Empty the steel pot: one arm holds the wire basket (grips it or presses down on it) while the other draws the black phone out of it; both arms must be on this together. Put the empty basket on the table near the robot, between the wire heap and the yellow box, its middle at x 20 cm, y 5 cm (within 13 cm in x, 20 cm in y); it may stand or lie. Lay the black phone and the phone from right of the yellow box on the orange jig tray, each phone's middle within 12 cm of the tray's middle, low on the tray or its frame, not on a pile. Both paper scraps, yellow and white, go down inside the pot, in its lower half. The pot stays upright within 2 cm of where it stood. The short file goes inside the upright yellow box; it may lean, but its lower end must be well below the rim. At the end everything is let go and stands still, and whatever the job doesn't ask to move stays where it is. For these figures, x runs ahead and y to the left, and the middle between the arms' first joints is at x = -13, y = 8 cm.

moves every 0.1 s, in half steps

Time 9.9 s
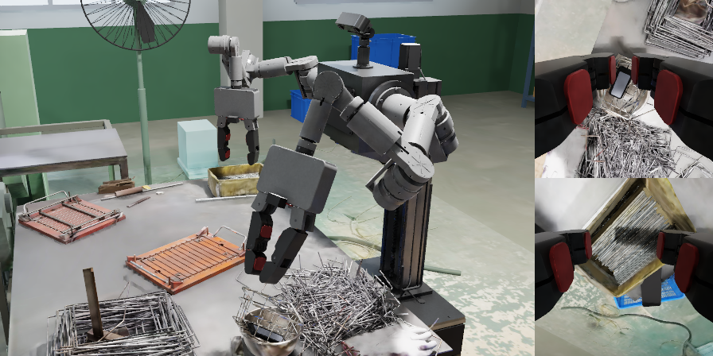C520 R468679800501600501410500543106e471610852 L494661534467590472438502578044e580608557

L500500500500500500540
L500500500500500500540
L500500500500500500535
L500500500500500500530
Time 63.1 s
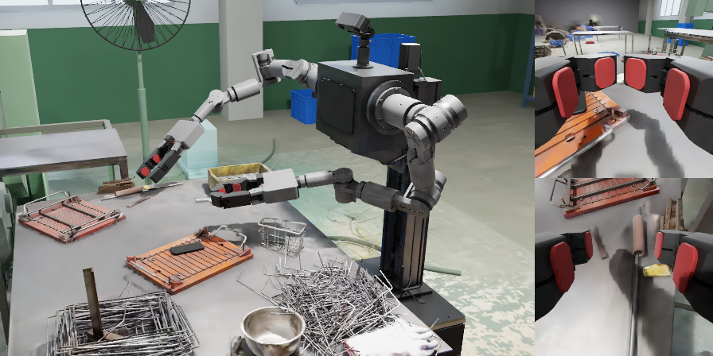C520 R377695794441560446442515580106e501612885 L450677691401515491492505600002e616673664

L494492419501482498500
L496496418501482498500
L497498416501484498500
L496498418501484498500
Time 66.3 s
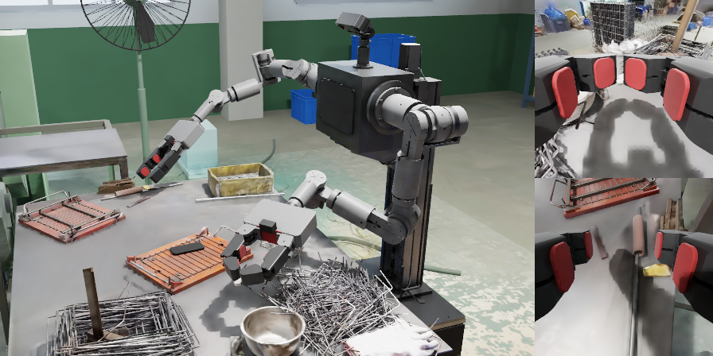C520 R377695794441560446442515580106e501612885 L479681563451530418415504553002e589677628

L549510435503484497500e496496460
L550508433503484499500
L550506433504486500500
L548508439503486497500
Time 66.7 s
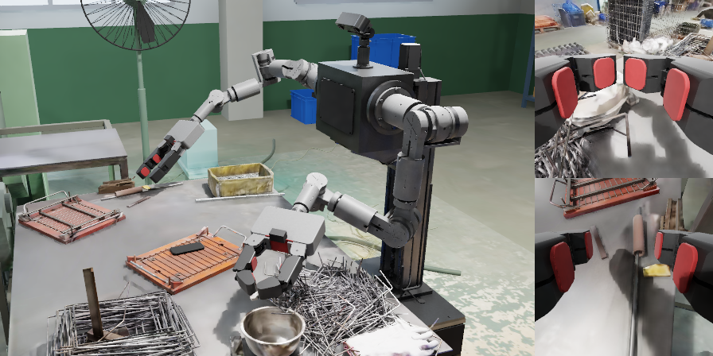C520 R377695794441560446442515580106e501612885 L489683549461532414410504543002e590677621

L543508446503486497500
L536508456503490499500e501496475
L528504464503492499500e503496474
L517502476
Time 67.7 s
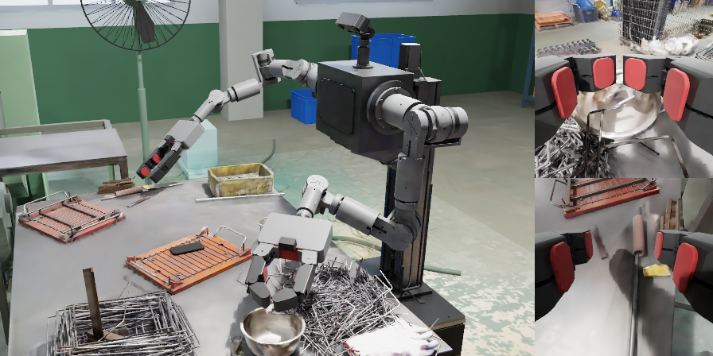C520 R377695794441560446442515580106e501612885 L497685539468535412407505536002e590676617

L503500499505498498500
L503502499514500497500
L504504500520500492500
L504506500528500489500
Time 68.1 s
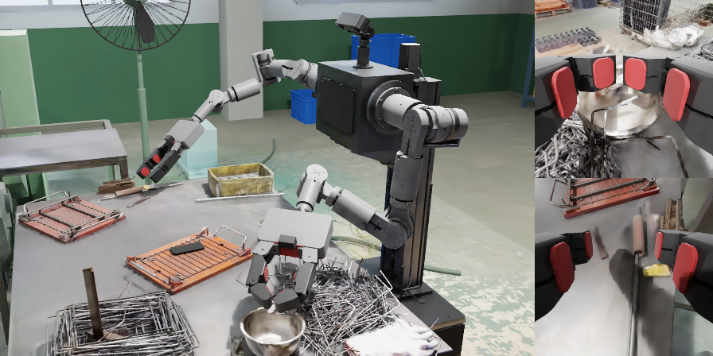C520 R377695794441560446442515580106e501612885 L498685538470546416407505536002e584674617

L504506500534500489500
L506508500536498488500
L504508501536500488500
L502510501536500488500
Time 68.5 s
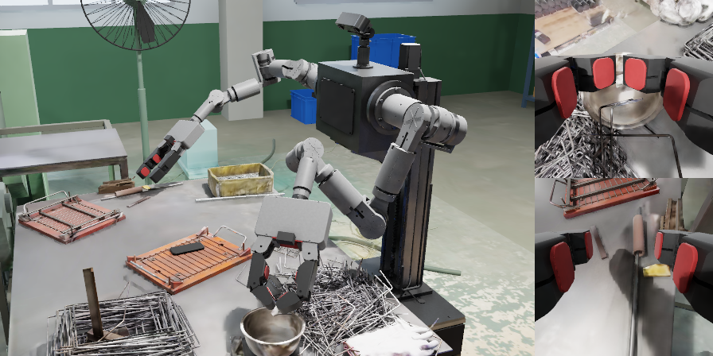C520 R377695794441560446442515580106e501612885 L500687537476568431407504536002e568665614

L502512501536500488500e427434460
L497514501536502488500e437430456
L497518497536500488500
L496524499534500489500
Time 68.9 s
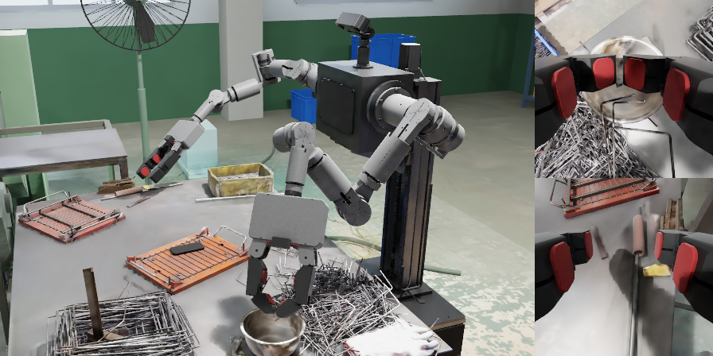C520 R377695794441560446442515580106e501612885 L500691537483586451407503537002e556652606

L496524500531502490500
L496524500524502492500
L496528500519500494500
L496522500514500497500
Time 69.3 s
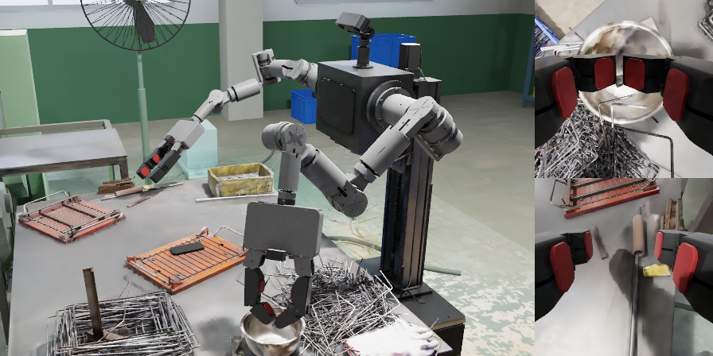C520 R377695794441560446442515580106e501612885 L500697537489593466407502537002e552643600

L499522502510500497500
L497516503507502498526
L497510503505502498526
L497498503503500499508
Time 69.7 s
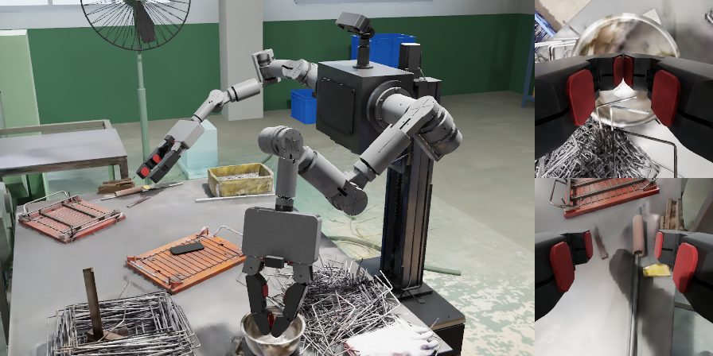C520 R377695794441560446442515580106e501612885 L500700536490595470407503538026e551641598

R500502500 L499490504502500501515
R500506500 L499480502
R498508499 L499470502
R498516499 L500452506500502500511
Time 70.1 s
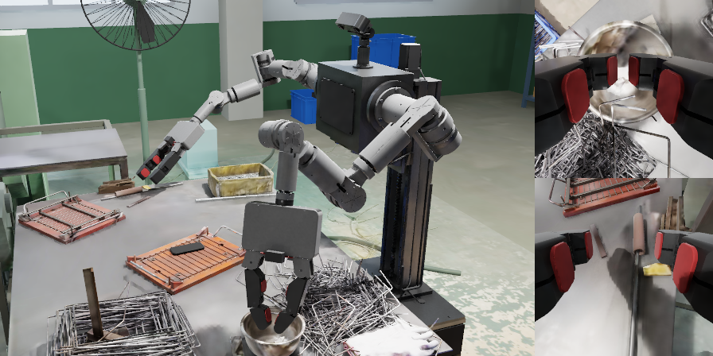C520 R377697794441560446442515580106e501613885 L500695536490595471407502537030e550638597

R499520497 L501440509500502500509
R497524497 L501422513500500500540
R496526499497498501500 L502412518500500500540
R498522499 L504420518502500501540
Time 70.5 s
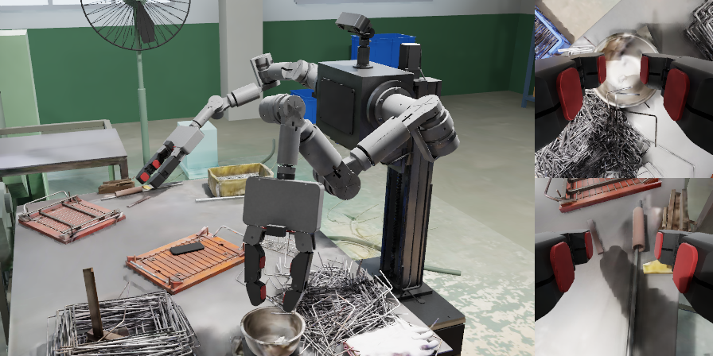C520 R376701794441560445441515580106e500616884 L501679538490595470407502537076e545629596

R501518498 L506428519502500501540
R499512497 L503450516500502500519
R498508499 L500470511500502500506
L500488506501502498505
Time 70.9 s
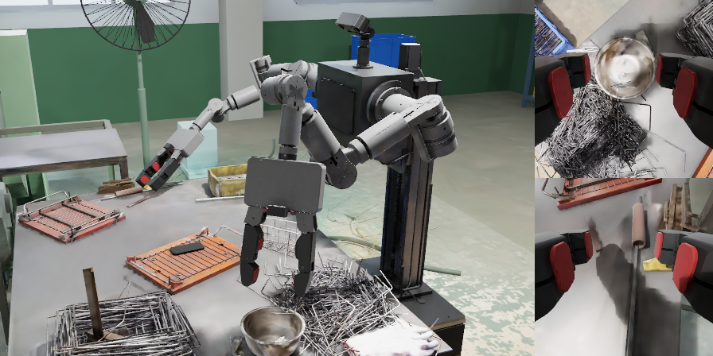C520 R376704794441559445441516580106e500618883 L502670540490595470407502537106e543622595

L500496504
L499498504
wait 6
R500502500
R500504500502500501500
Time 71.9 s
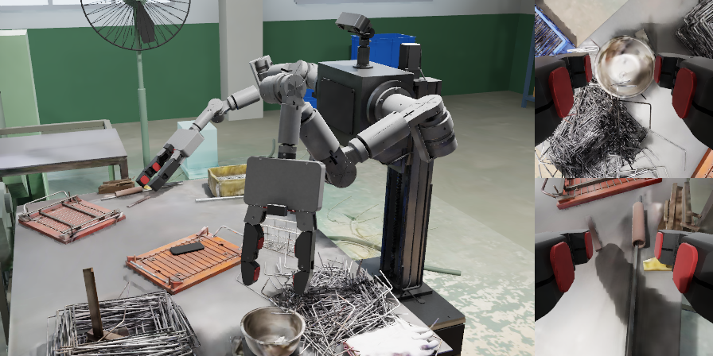C520 R376704794441559445441515580106e500618883 L501670541491595471407502538106e543621595

R500504500
hold
R500504500
R500506500
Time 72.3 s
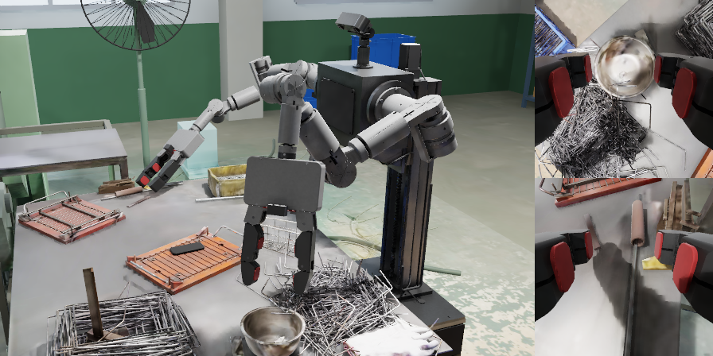C520 R376705794441560446441515580106e500618883 L501670541491595471407502538106e543621595

R500506500
R500504500
R500504500
R500506500
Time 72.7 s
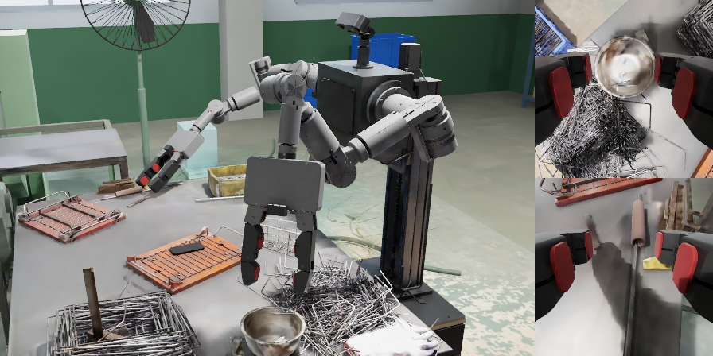C520 R376705794441559445441514579106e500619883 L501670541491595471407502538106e543621595

R500506500
R500500500
R500500500
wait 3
R500498500
R506496500502500494500
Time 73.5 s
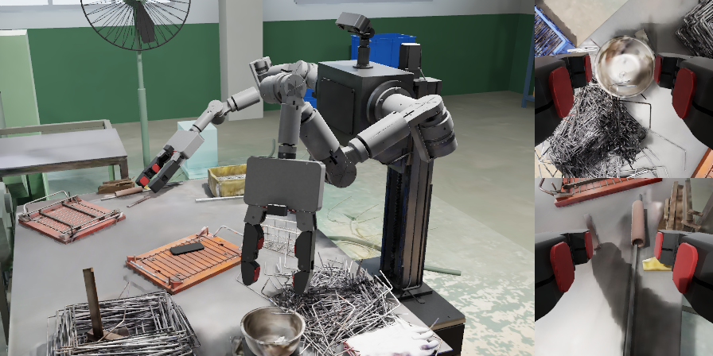C520 R376705794441560446441515580106e500619882 L501670541491595471407502538106e543621595

R512496502503498491500
R523496508507496488500
R526496510507496486500
R531498515508498484500
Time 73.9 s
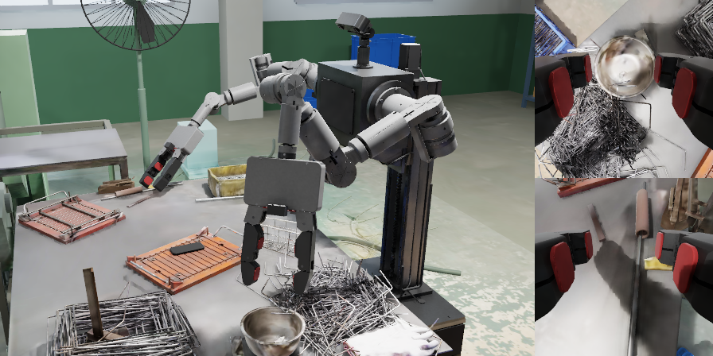C520 R381705795448567447441517579106e498616882 L501670541491595471407502538106e543621595

R530498517511498483500
R532498518511498483500
R532500516508500484500
R531498515507500486500
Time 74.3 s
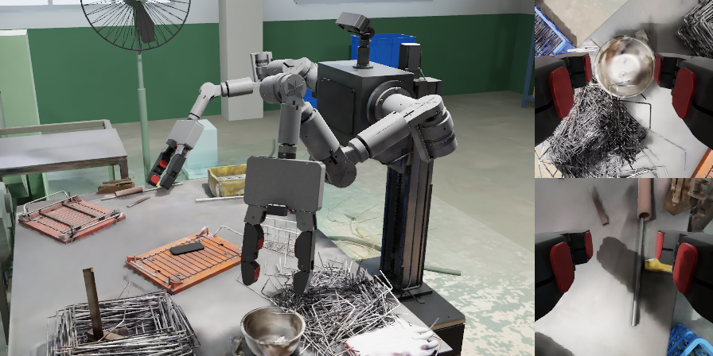C520 R386704798457576451442518579106e496613881 L501670541491595471407502538106e543621595

R532500516508500484500
R529498515509500486500
R525498513506500489500
R516500508505500493500
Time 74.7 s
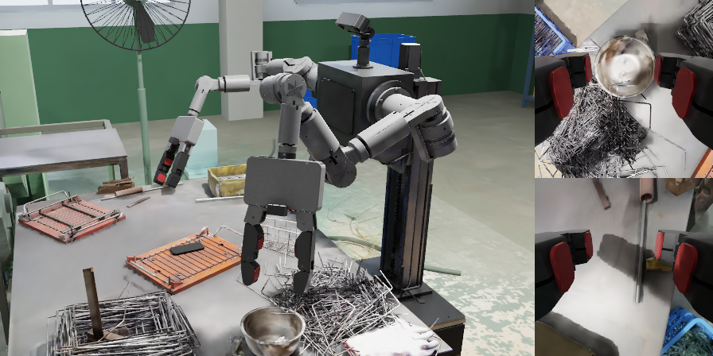C520 R393704801465582456444520581106e494613880 L501670541491595471407502538106e543621595

R511500506
R505500504
hold
hold
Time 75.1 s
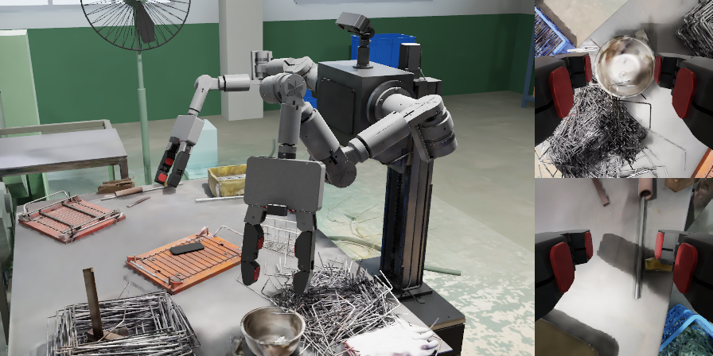C520 R393704802465583456445519581106e493612880 L501670541491595471407502538106e543621595

hold
R502500501501500498500
R506500502501500496500
R517500506503500492500
R524500511503500491500
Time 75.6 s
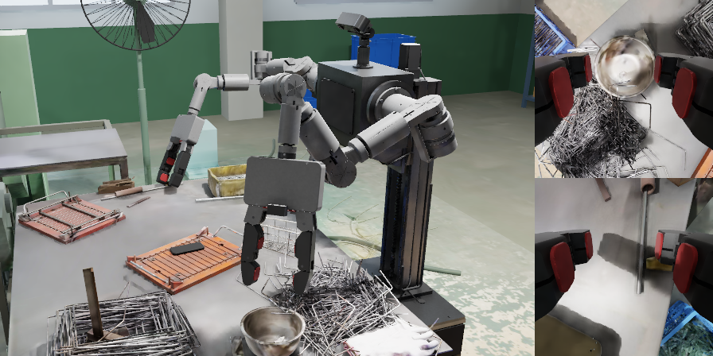C520 R396704803468585457445520581106e493612879 L501670541491595471407502538106e543621595

R527500514503500491500
R530500517506500489500
R532500518507502488500
R532500516507502488500
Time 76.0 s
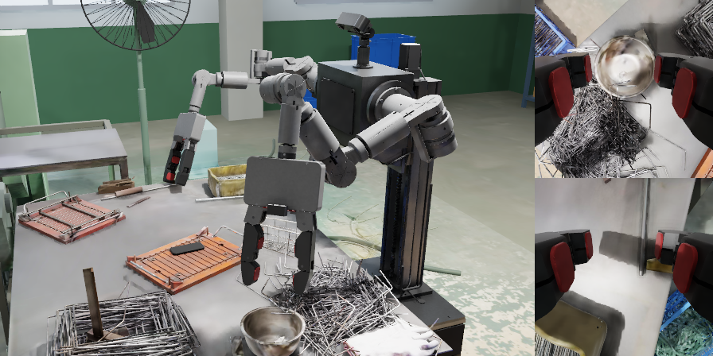C520 R401704806474588460447521582106e491612878 L501670541491595471407502538106e543621595

R532502516507504488500
R532502516507508488500
R531502514505516487500
R531502514505522487500
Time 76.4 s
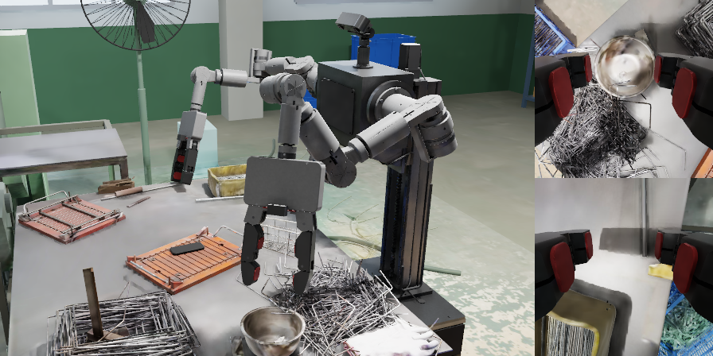C520 R408705809480592466457523587106e490611877 L501670541491595471407502538106e543621595

R527500512504524489500
R522500510503524491500
R516500508503518492500
R511500506501512496500
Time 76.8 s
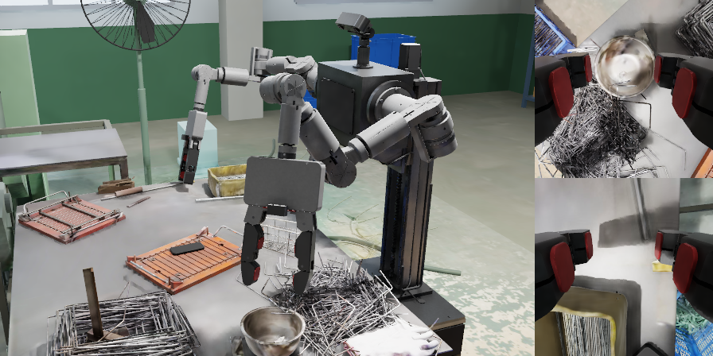C520 R413705811481594471471523593106e491609878 L501670541491595471407502538106e543621595

R505500504
hold
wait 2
R498498499
R496494500
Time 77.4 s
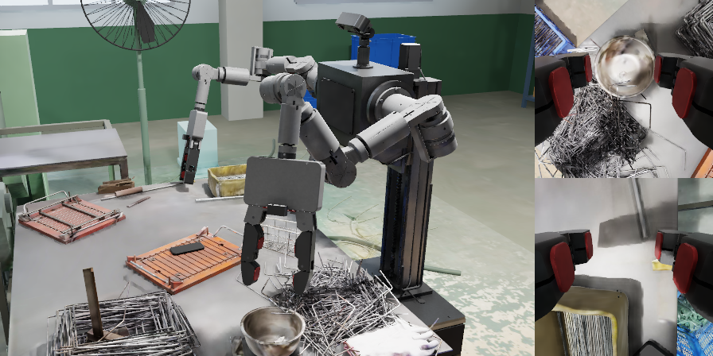C520 R413705811481594471473523593106e490609878 L501670541491595471407502538106e543621595

R497488508502496494500
R497480514504494489500
R500480528506490483500
R506484543508488479500
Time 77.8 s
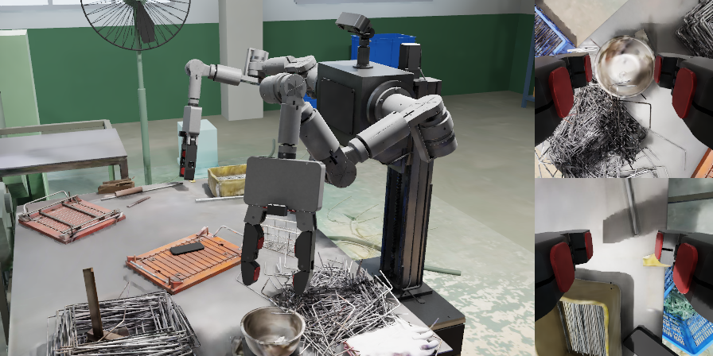C520 R413702816492596474471522593106e483610871 L501670541491595471407502538106e543621595

R513496552508488477500
R517504553506490479500
R515514540504492484500
R512520526504494489500
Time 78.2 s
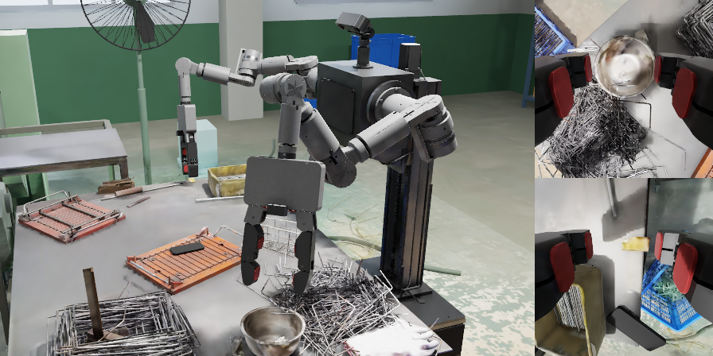C520 R415703826506597478468522592106e475609860 L501670541491595471407502538106e543621595

R509522510502498494500
R508518496
R507510486
R508504479
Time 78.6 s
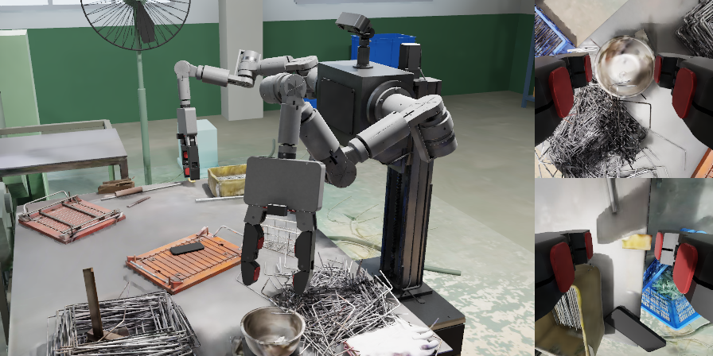C520 R417706825507597479467522592106e475610859 L501670541491595471407502538106e543621595

R510500472
R512500468
R510500467500508500500
R508500467500512500500
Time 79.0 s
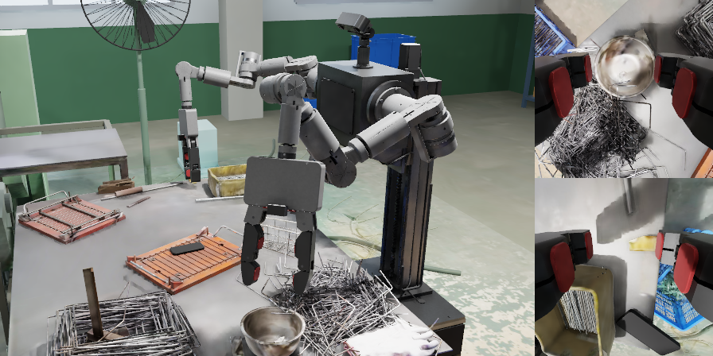C520 R418706819506598479470522593106e476611860 L501670541491595471407502538106e543621595

R506500466500518500500
R504500465500522500500
R503500469501520498500
R501500473500518500500
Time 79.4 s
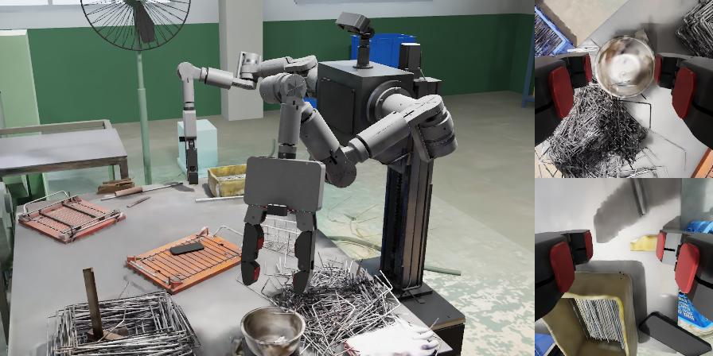C520 R419706812503598478484522596106e477613862 L501670541491595471407502538106e543621595

R501500479500514500500
R502500488498508499500
R500500496
hold
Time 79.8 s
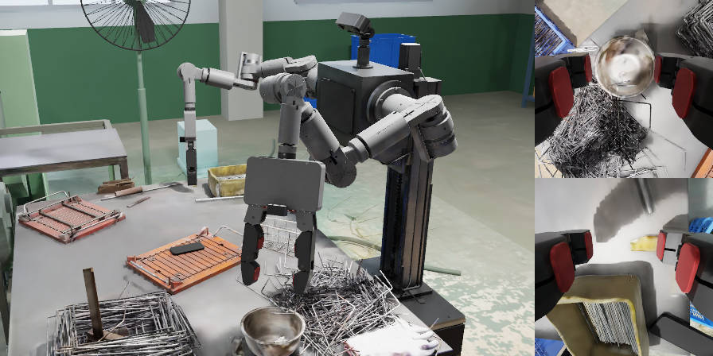C520 R419706810502597477489523597106e477613862 L501670541491595471407502538106e543621595

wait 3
R501500498
R501498496500502500500
R499498487500508500500
R497498480500514500500
R495498468500520500500
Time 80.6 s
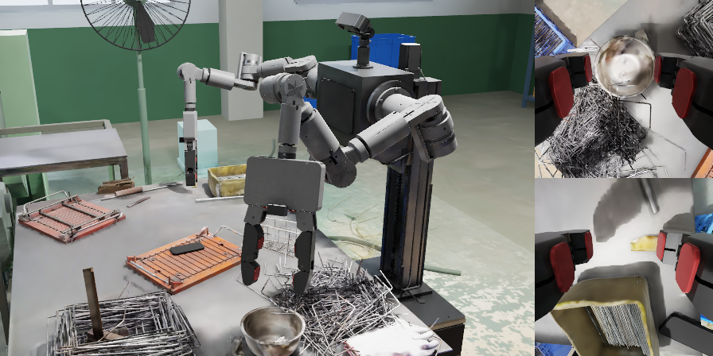C520 R419705807500597477497523597106e477614862 L501670541491595471407502538106e543621595

R496498460501524498500
R492498457500526500500
R488500457500526500500
R488500457500520500500
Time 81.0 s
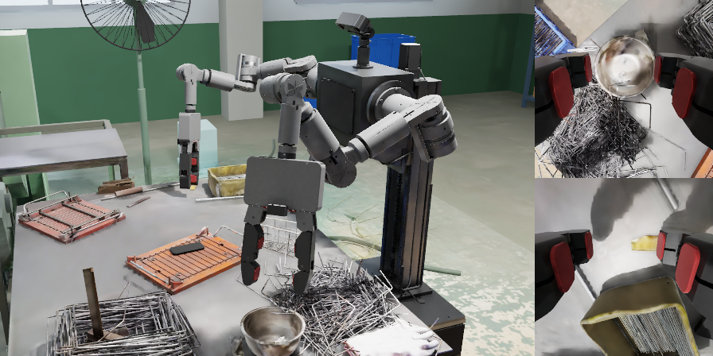C520 R417705798497597478515523596106e476615859 L501670541491595471407502538106e543621595

R489498455500516500500
R489498455500510500500
R489500455
R492500457500498500500 Le493500512
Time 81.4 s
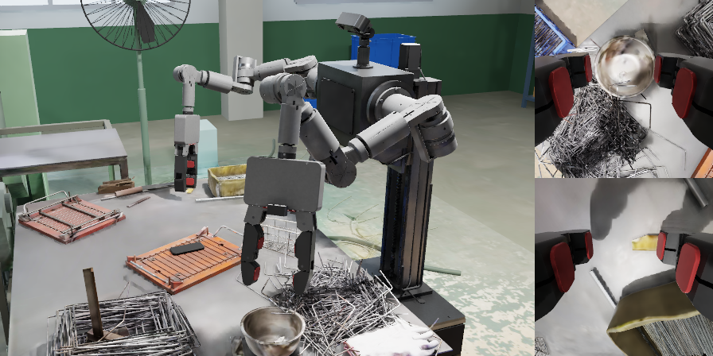C520 R415705788495597478520523595106e472616853 L502670541491595471408503538106e543621595

R494498453500494500500 Le493500512
R496498452500488500500
R498500452500482500500
R500500453500478500500
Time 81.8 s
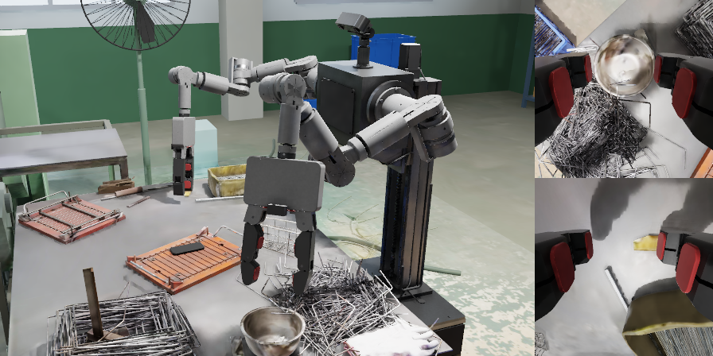C520 R414704779498597477511523597106e469616844 L501670541491595471408503538106e542621597

R501498456500476500500
R506498455500476500500 L499500502
R508500454500476500500 L497500503
R508500454500476500500 L480500514497506503500
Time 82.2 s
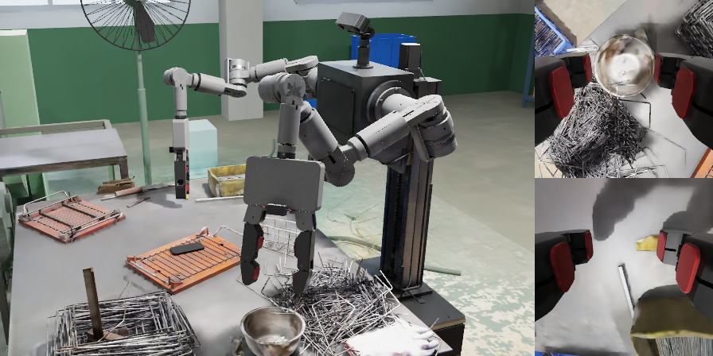C520 R415704770501597477494523597106e466614835 L501670542490595470408502538106e542621598

R510498455500476500500 L465498526495512507500
R513498458500476500500 L444496541493520508500
R516500457500476500500 L429496553490524509500
R517500459500476500500 L423496559488526510500
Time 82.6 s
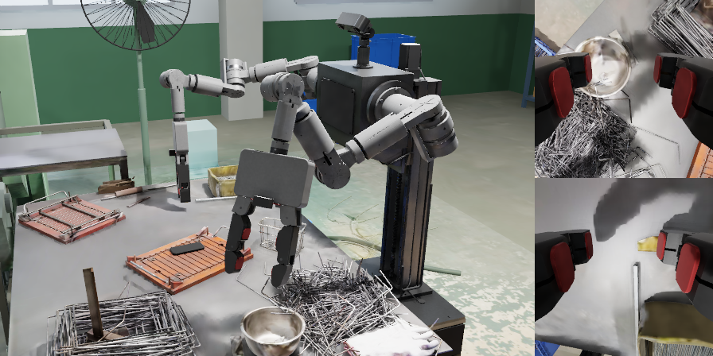C520 R418704760505597478477523595106e464613826 L488669551479592467414499552106e540626604

R517498459500476500500 L420498560488526510500
R520498458500476500500 L417498563488528510500
R523500460500476500500 L417496563488528510500
R525500460500476500500 L417496563488528510500
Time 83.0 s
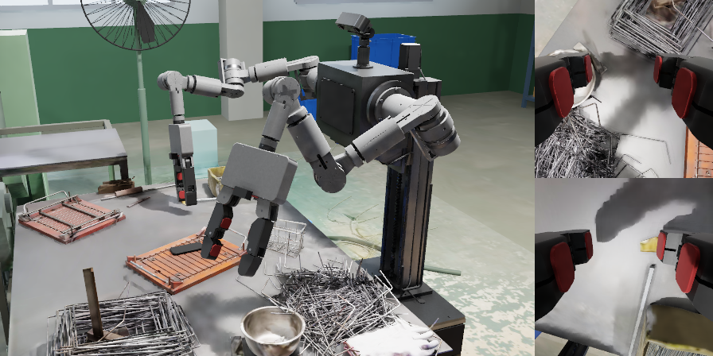C520 R422704752509597479461522589106e464611817 L471668564465587464427499568106e540632612

R525498460500476500500 L417496563488528510500e511526500
R526500463500478500500 L420496562490528511500e514524486
R528500464500476500500 L420498562490530511500
R531500467500476500500 L419496564488528510500
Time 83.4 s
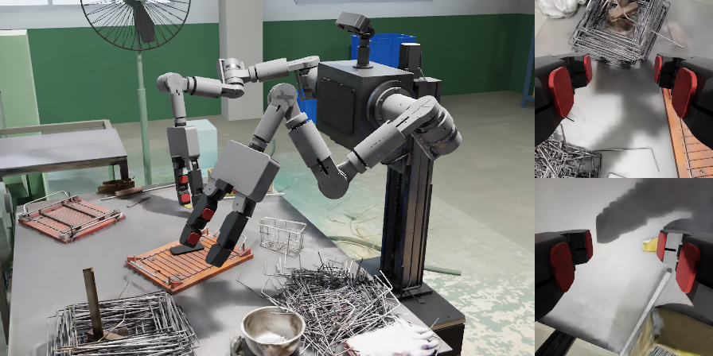C520 R427704745512598481446522581106e464610810 L453667577451580466443500582106e542637612

R531498467500476500500 L422496563488526510500
R533500467500476500500 L433498571489526513500e518524481
R534500470500476500500 L449504575491524514500e523528472
R538500473500476500500 L470510583493520512500
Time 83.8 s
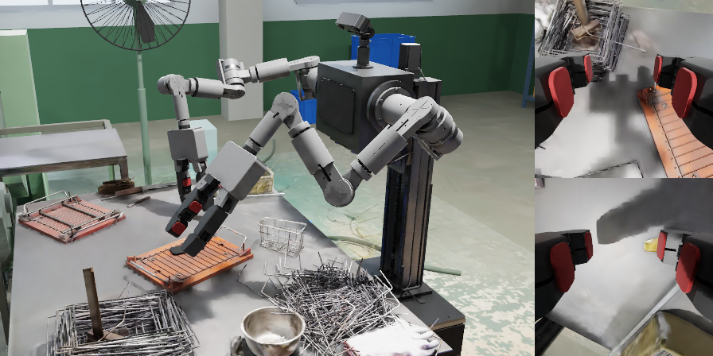C520 R434704738515598484433522571106e465609803 L440666592438572470459502591106e545643611

R538500473500476500500 L483512587495518513500
R539500476500476500500 L488512591496518516500
R541500477500476500500 L490512592496518516500e532540495
R542500477500476500500 L490512592497516514500e529534490
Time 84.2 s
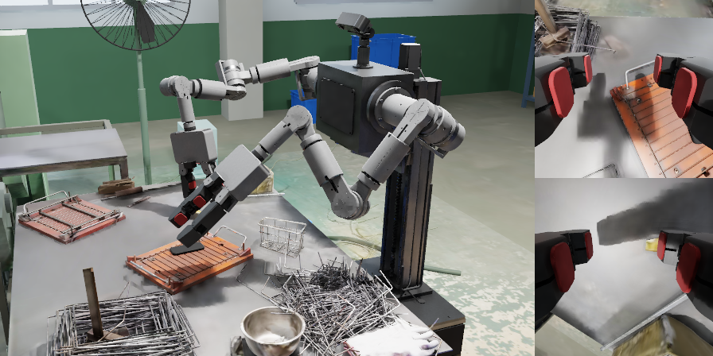C520 R442704733517598486422522558106e466609799 L437669612427564477471501596106e552652613

R542500479500476500500 L490514590495516513500
R543500482500476500500 L490512592494518515500
R544500484500476500500 L490512592496518516500
R546500485500476500500 L488510591496516516500
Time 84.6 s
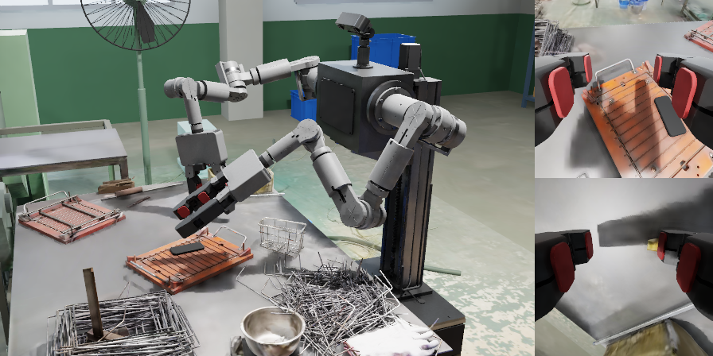C520 R450704729518598490413521545106e468610796 L435671631418555485483502599106e558659614

R500500500500500500500 L500500500500500500500
R500500500500500500500 L500500500500500500500
L495498513
R505500498 L499504521
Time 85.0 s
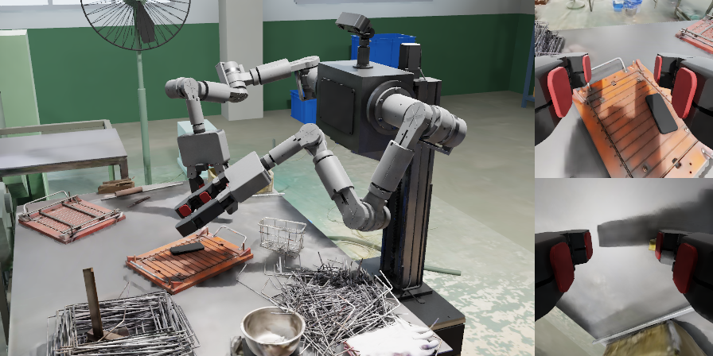C520 R452704729519598490412521543106e468610795 L435672635417554487485502599106e560661615

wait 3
R499496502
R499492502
R492490505500504500500
R484488509500506500500
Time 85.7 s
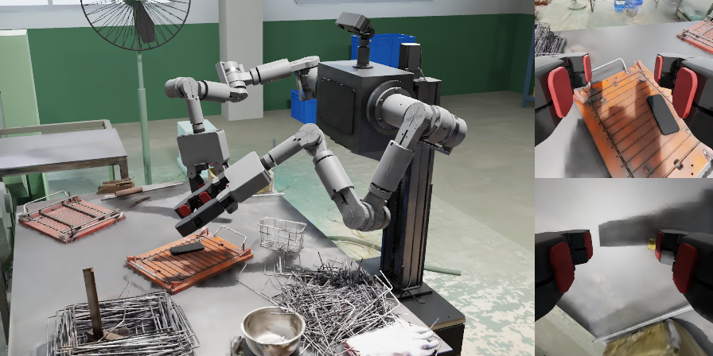C520 R451703730519598490413522544106e468610796 L435672634417554486485502599106e560661615

R471490515500512500500
R463496519501514498500
R465504519501514498500
R472508513500510500500
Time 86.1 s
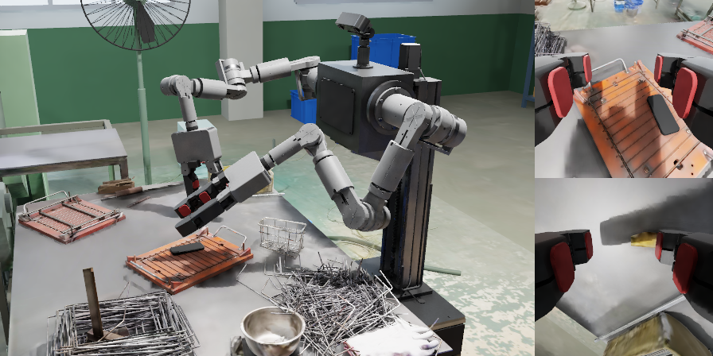C520 R445703733519598489418522552106e467608797 L435672634417554486485502599106e560661615

R485508507
R495506502
R497504501
hold
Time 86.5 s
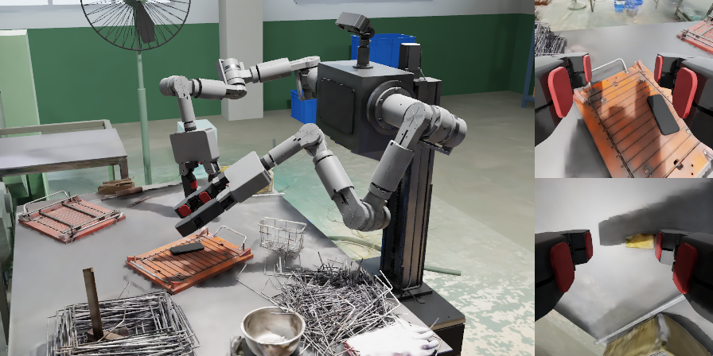C520 R443704734518598488418522553106e467608797 L435672634417554486485502599106e560661615

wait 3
R500502500
R500504500
R501504498500502500500
hold
R500504500
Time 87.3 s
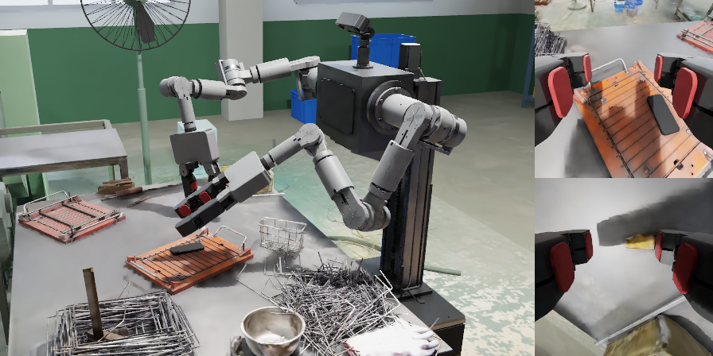C520 R443704734518598488418522553106e467608797 L435672634417554486485502599106e560661615

R499504502
R500506500
R500506500
R500506500
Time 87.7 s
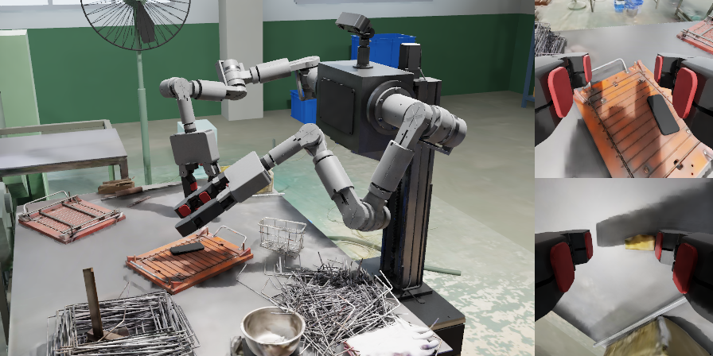C520 R443705734518598488418522554106e467609797 L435672634417554486485502599106e560661615

R500506500
R500504500
R500500500
hold
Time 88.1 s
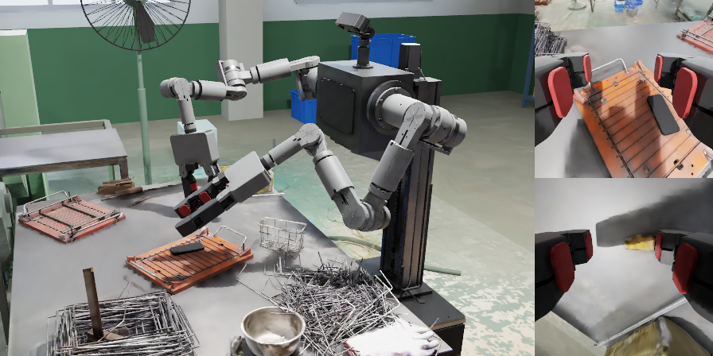C520 R443705734518598488419522554106e467609798 L435672634417554486485502599106e560661615

R499500502
R499498502
R499496502
hold
R503500499
R506502500
R511500498
R517500495500498500500
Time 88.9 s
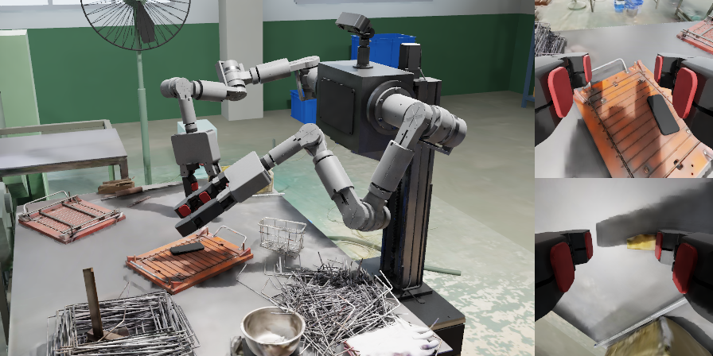C520 R444705733518598488418522553106e467610798 L435672634417554486485502599106e560661615

R525502490500492500500
R530502488500488500500
R534500489500484500500
R534500489501482498500
